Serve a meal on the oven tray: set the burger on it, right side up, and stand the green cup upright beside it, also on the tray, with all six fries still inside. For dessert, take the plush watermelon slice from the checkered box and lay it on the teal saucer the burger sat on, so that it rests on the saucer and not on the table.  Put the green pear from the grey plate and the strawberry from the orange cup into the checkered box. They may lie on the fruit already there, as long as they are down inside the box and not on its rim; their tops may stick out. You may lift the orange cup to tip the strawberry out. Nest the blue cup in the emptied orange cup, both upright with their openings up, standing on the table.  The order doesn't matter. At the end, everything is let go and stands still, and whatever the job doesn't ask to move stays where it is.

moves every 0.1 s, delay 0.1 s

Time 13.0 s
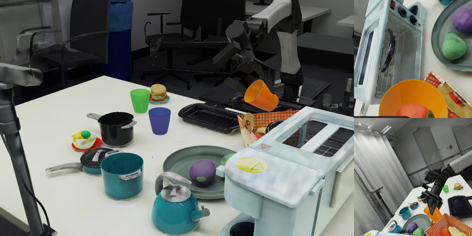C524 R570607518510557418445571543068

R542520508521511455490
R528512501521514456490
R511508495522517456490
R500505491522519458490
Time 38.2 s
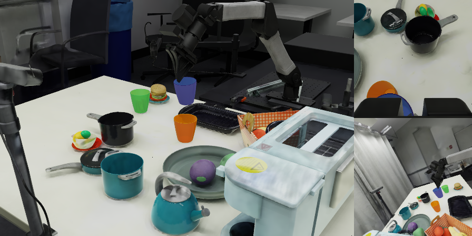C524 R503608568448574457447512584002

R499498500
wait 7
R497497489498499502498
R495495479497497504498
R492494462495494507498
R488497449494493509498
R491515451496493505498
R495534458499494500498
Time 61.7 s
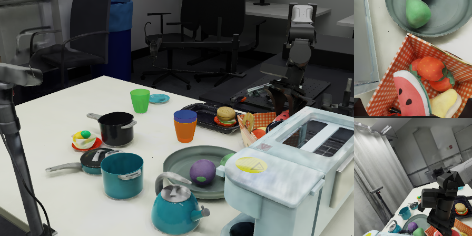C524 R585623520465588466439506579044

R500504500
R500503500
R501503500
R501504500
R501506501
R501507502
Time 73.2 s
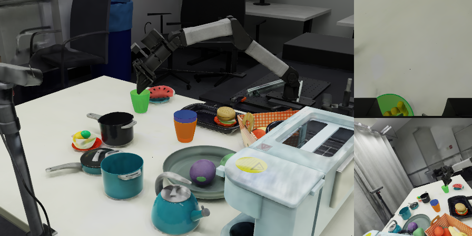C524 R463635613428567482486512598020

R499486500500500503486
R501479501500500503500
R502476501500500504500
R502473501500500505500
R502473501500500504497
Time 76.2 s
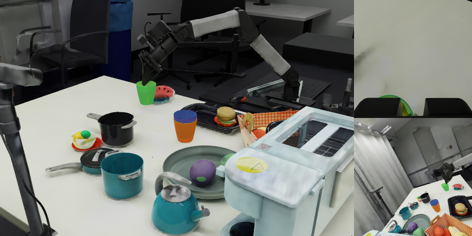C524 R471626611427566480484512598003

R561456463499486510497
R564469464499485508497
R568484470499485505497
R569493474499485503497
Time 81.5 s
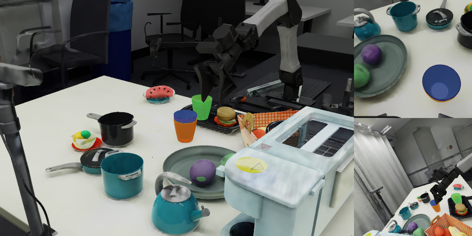C524 R531618541448560439435518574075

R520513424501503495500
R523515426502503495500
R523517436502504495500
R522518445503504495500
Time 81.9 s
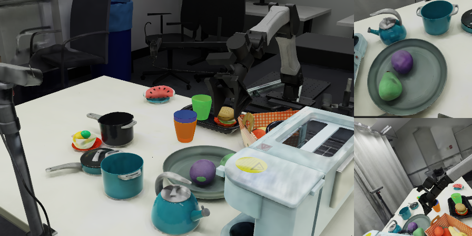C524 R540619513453559434431522569074

R515518463504506495500
R509517475504506496500
R502516491504507497500
R498515500505507498500
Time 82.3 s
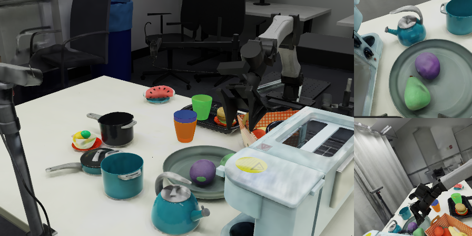C524 R547621498456560433430524567074

R496514503505506498500
R496513502504506498500
R496512501503505498500
R496512501503505499500
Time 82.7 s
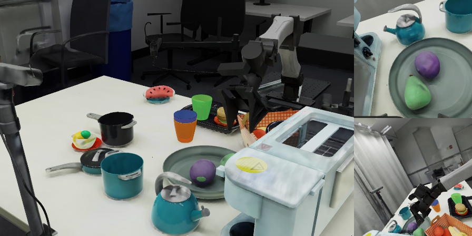C524 R547621498455561434432524569074

R497512502503504499500
R499508502503503499500
R500503500
R501498499
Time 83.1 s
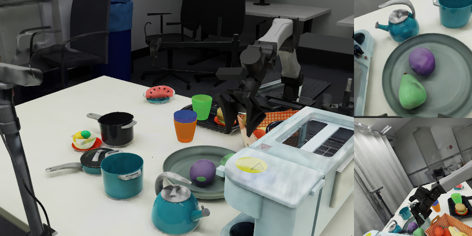C524 R546625499453563438435523573074

R501497498
R501498499
hold
hold
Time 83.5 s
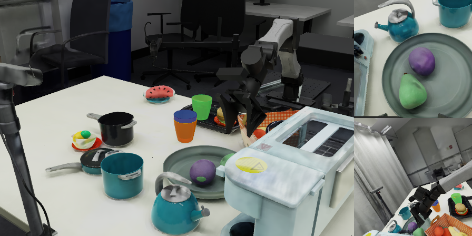C524 R546625499453564439435523573074

hold
R500498500
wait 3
R492501490496500502500
R485504479492500504500
R481523474494500503500
R479541473497500502500
R484545478500500500500
R488539483501500499500
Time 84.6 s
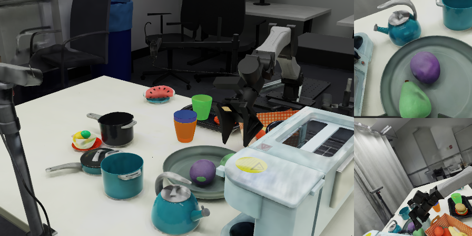C524 R542633492452562437435523572074

R491525485501499500500
R493515486500499500500
R495512490501499499500
R499518495503499498500
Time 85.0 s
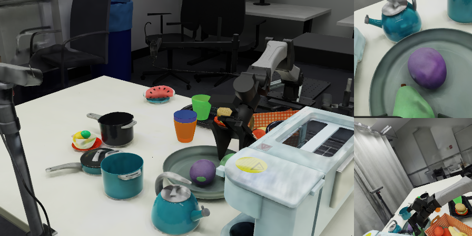C524 R539641487452561437435523572074

R502520500505499497500
R504520504505499497500
R504517504504499497500
R503513503503499498500
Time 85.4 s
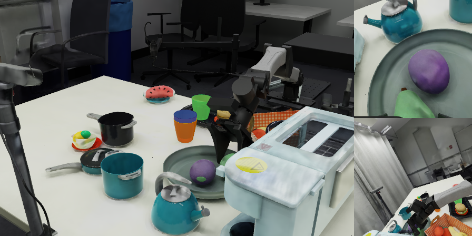C524 R539642485453562438435523573074

R503512503503499498500
R503512503503499498500
R502511502
R502509501
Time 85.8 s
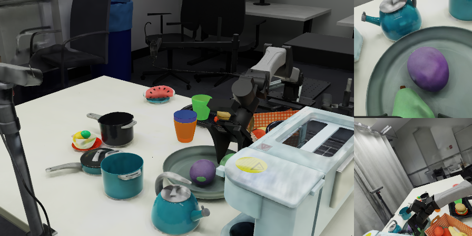C524 R539644486453564439435522573074

R501498500500500500468
R499485498498500502468
R498473497495500503481
R499465496494500503489
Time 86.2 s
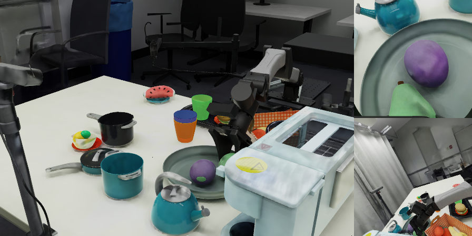C524 R539647487454566440436522573053

R499459496493500504489
R499453496492500504489
R499451496492500505490
R499449496492500505490
R499452496492500504490
R499456496493499504490
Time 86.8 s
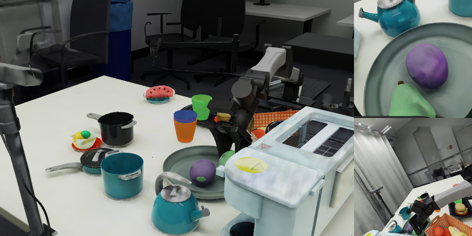C524 R539644487453565439435522573053

R499459496493499504490
R499460497493500504490
R499460497493500504490
R499460497493500504490
R498461495493500504490
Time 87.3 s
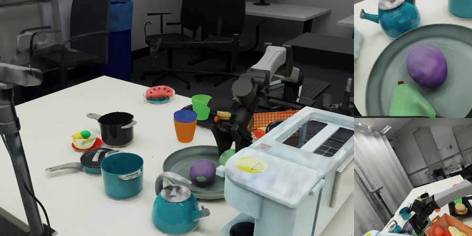C524 R540642487453564439435522573053

R498468495494500504490
R498482496496500502490
R499494496
R500502498
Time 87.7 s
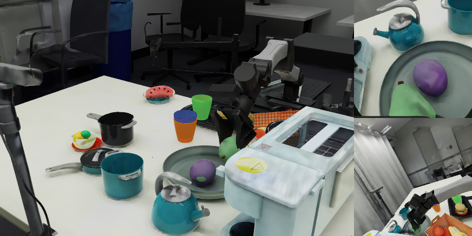C524 R539633486451559436435524572053

R500503498
R500504498
R500504499
R500509500
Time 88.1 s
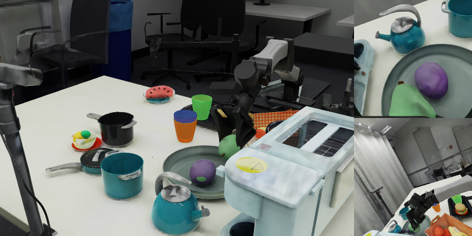C524 R539631485451558435434525571053

R501512501
R501513501
R501515502
R501515502503500499490
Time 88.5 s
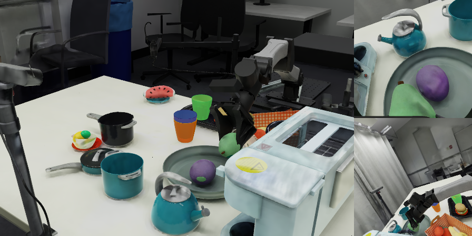C524 R539629485451557434434525571053

R501514502
R501511502
R501508502
R501507502
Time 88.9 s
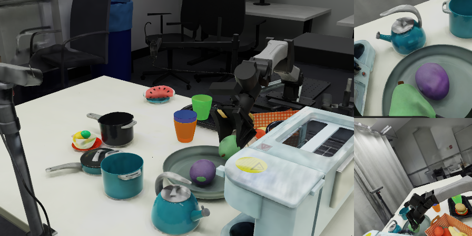C524 R539631485451558435434525571053

R501507502
R500506502
R500502501
hold
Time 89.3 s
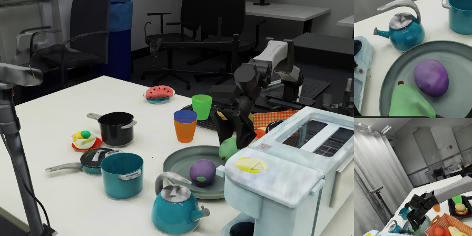C524 R539634486452559436435524572053

R499497499
R499497499
R499476499496500502490
R499455499493500504490
R505435504491500505490
R511416510490500505490
R524403521491499505490
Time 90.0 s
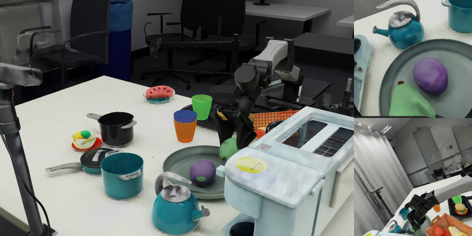C524 R540633487452560436435524572053

R533396528491499504490
R543410540496499502490
R547429546500500500490
R550455556507501497490
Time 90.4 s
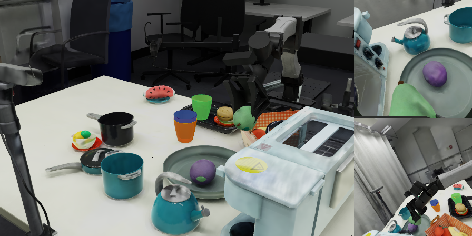C524 R551610495453557432432525569053

R551474563513502494490
R546493566517503493490
R541502568520504492490
R530517560521506493490
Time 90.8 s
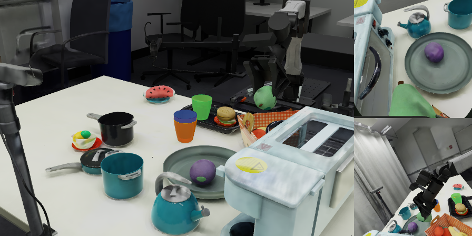C524 R567604510458566438431521569053

R521528551521507493490
R512527539517507495490
R506521531513506497490
R502506520507505499490
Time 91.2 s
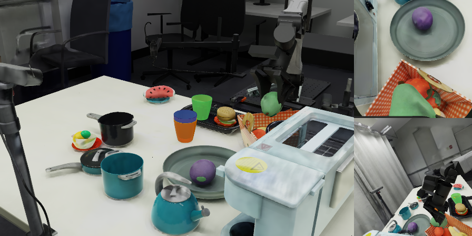C524 R574614522461580454434511574053

R500498514503504500490
R499493510502504501490
R499493509501504501490
R499492509501504501490
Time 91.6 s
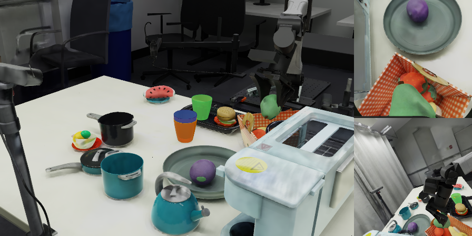C524 R574616524461582457435509575053

R500492508501503500490
R500492507
R500491505
R499490502
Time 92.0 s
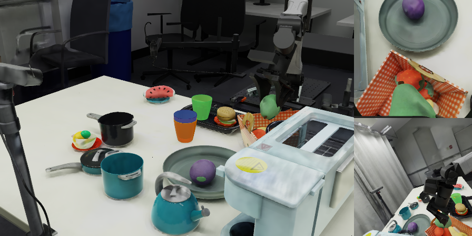C524 R574617526461583460436507577053

R499489500
R499489498497500501490
R499490498497500501490
R499492497497500501490
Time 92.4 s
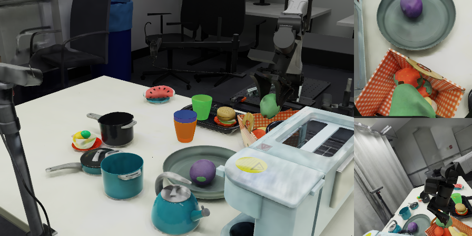C524 R574616527461583461437506577053

R499495497
R498497497
R499498497
R499499497
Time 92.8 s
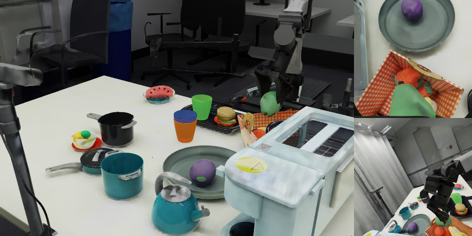C524 R574614527460582460437507577053

R499500498
R499501498
R499501498
R499501498
R499501498
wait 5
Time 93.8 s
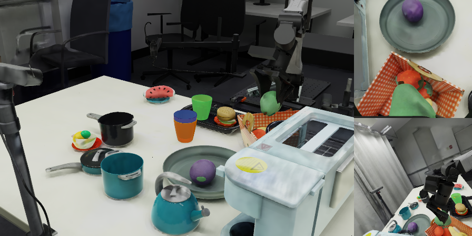C524 R574614526460582459437508577053

hold
hold
R500502501
R506506493500496502490
R513510486500493504490
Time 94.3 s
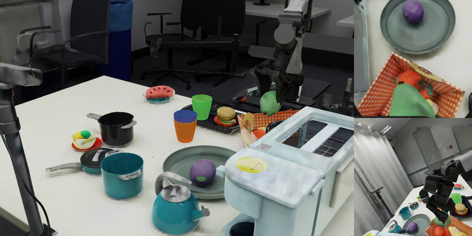C524 R574614526460581458437508577053

R525523479502487506490
R536537477505482507490
R531549484507484506490
R520555492508488505490
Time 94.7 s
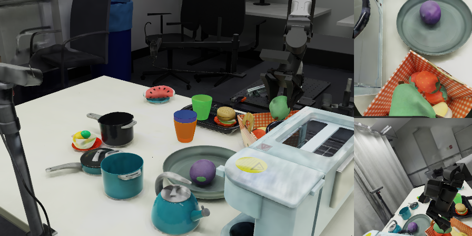C524 R582617520461579452428507569053

R505555499507494504490
R499553502507497503490
R497546502506498502490
R497540502506499501490
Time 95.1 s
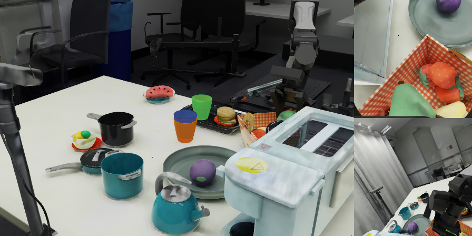C524 R586628519463580452423503564053

R497531502505499501490
R498525503505499501490
R498523505506499501490
R499523506506499501490
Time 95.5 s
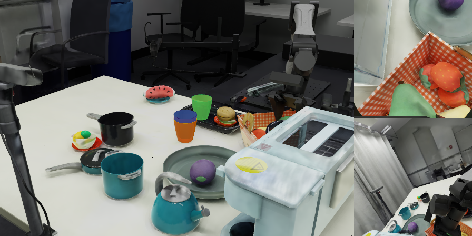C524 R586631518463579451423503563053

R499519507506499501518
R499515507505499501518
R499506506503499501513
R499497505501499502500
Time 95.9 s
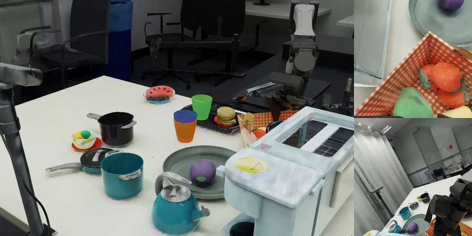C524 R586632518463579451423502563071

R499491505499499502500
R499486505498500502500
R499482505497500502500
R500479504496500502500
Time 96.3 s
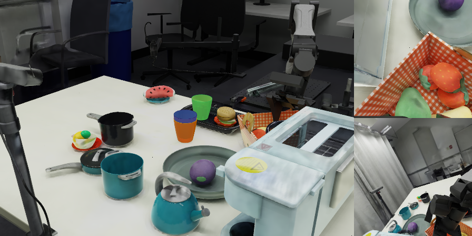C524 R586631518462578451422502563070

R500482504497500502500
R500488504
R500493505
R499495505
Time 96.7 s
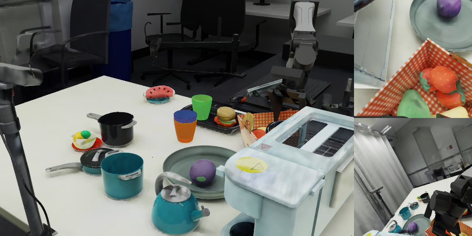C524 R586628517461576448422504563070

R499495505
R500495505
R500495505
R500496503
R499498502
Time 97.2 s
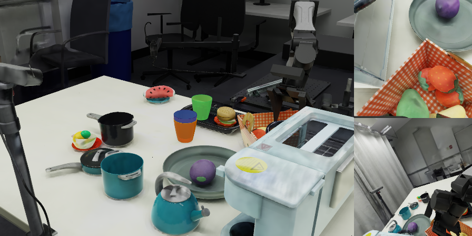C524 R585627518461576448423503563070

hold
R500502502
R501502502
R501502501
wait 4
R502479505498500500500
R504458509495500501500
R508441520495499501500
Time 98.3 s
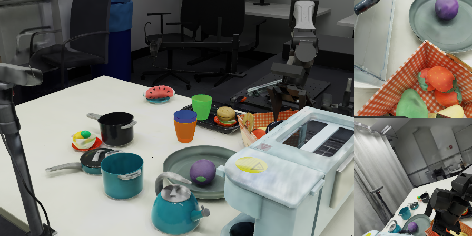C524 R586625519461576448422503563070

R510431529496499501500
R509441531499500500500
R509456531503500499500
R508478526507499498500
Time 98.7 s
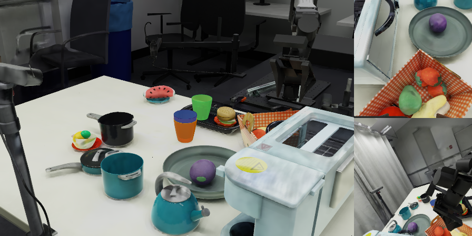C524 R587605526459571443422506563070

R507494523509499498500
R506500516508499498500
R504498510505500498500
R503494504
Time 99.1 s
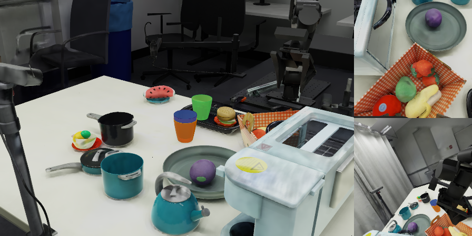C524 R589603532461576448422503563070

R502492501
R501492499
R501492498
R501493498
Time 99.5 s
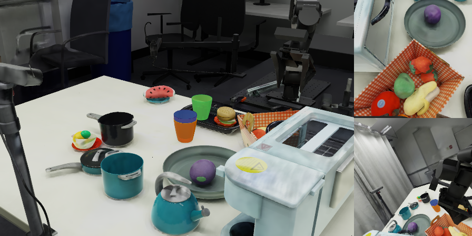C524 R589603534461577449422502563070

R501496498
hold
R502503500
R501503499
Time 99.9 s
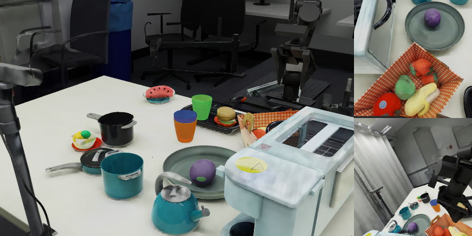C524 R589601533461576448422503563070

R501503499
R501503499
R501502499
R501502499
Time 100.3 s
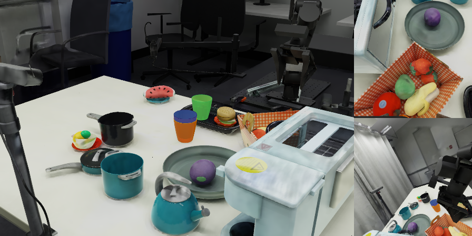C524 R589601533461576448422502563070

R501502499
R501502499
R501502499
R501502499
